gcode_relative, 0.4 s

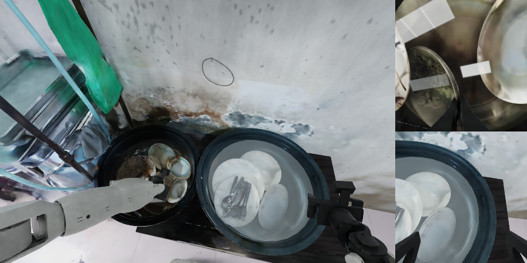R 391 -305 1099, 78 -10 -62, 1 -99 17, 89. L 426 297 778, 18 11 -98, -19 -97 -15, 4. Base. Head 8 55. Camera 151 67 1723, 57 8 -82, 14 -99 0

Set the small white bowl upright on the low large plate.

T2 G91 G1 X0.0 Y0.1 Z-2.1 A0.3 B-0.5 C0.1 S20.0
